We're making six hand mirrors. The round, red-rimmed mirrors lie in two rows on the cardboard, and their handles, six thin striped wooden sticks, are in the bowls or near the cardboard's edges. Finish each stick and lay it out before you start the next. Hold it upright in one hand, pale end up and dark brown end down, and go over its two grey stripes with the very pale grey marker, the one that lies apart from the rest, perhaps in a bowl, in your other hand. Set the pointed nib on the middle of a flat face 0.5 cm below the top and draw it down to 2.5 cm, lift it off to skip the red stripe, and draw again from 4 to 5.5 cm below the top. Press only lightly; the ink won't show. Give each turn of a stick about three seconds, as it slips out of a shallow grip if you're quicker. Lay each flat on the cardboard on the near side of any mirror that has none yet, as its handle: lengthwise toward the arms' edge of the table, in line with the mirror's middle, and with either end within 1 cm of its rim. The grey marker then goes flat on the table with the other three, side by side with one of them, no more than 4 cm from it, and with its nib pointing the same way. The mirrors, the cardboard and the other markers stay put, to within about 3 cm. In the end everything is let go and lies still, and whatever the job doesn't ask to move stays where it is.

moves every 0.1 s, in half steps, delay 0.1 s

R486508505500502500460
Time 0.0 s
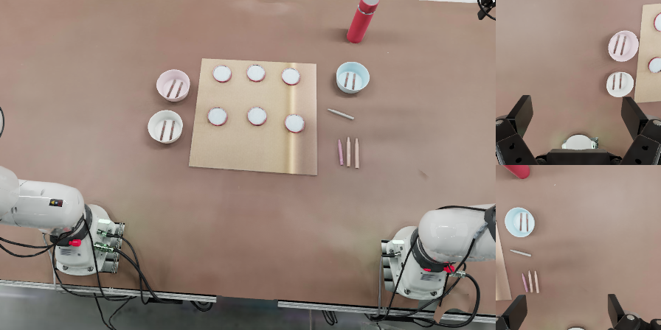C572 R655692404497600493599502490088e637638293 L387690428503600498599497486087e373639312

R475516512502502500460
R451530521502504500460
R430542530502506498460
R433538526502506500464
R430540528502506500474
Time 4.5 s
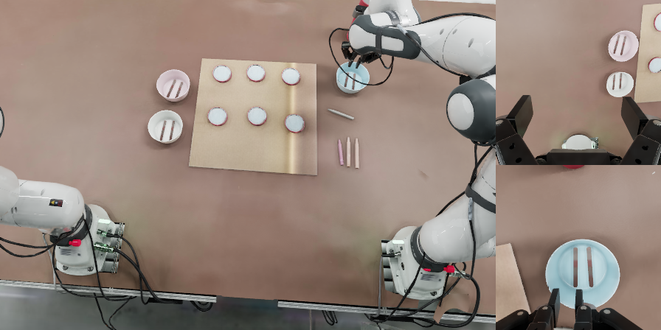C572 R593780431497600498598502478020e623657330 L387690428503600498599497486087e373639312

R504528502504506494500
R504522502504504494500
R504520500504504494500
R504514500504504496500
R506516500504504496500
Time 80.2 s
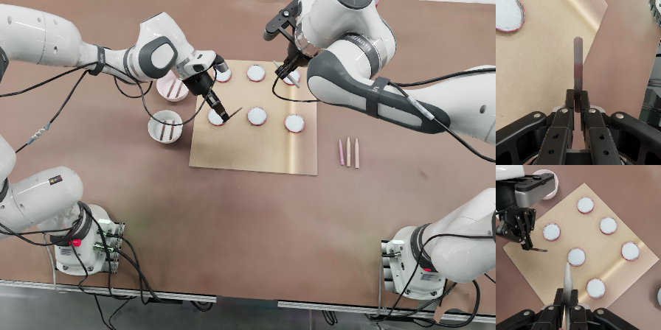C572 R525714382478596519567501574009e625637285 L484768372549575455536436432007e365657347

L464540506513458549493
L464538508515456547493
L464536508517456545493
L462534508519456545493
L461532510519458545493
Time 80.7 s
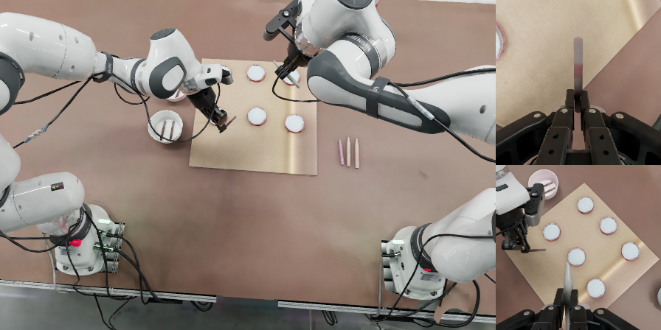C572 R525714382478596519567501574009e625637285 L481777368536587466568451446007e376650338

L463530512521458543493
L465528516522456539493
L467526516524456537493
L469526516526454534493
L471524518526454532493
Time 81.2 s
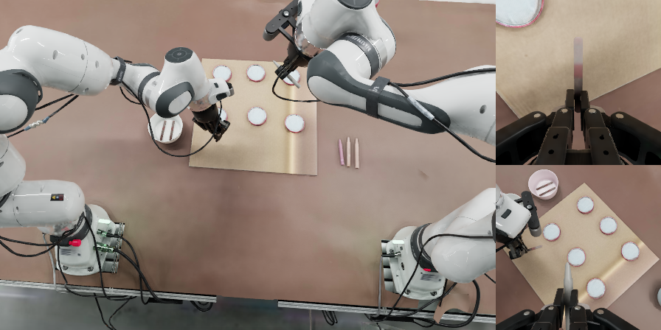C572 R525714382478596519567501574009e625637285 L477787365519596479590474465007e386648333

L477522519526456530493
L479522523528456528493
L484522525525462522493
L490522527521468517493
L496524528514480507493
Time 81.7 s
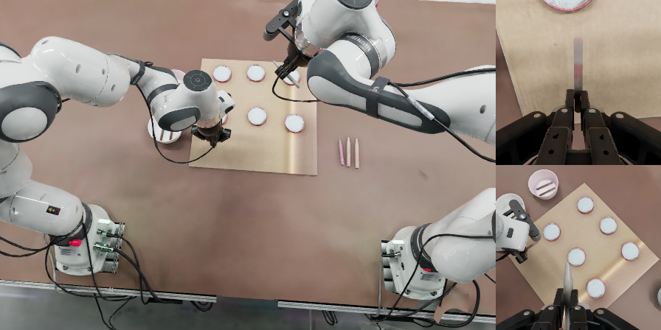C572 R525714382478596519567501574009e625637285 L473796363502600494599497489007e394649331

L500526532510488501493
L504522534508494500493
L504518534506496500493
L508512532506498498493
L512508533508498498493
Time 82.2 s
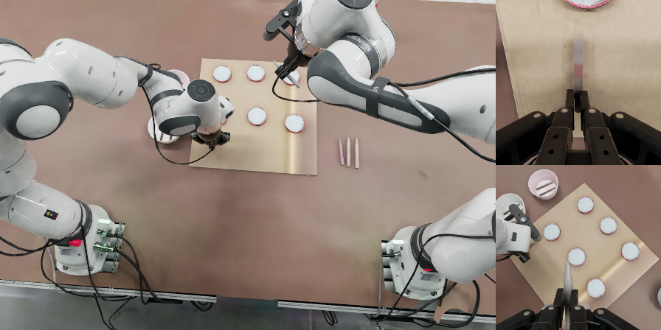C572 R525714382478596519567501574009e625637285 L471802363499600496600500494007e397651333

L512504533508498498493
L512504531508498500493
L512504531508498500493
L512500531508498498493
L512494531508498498493
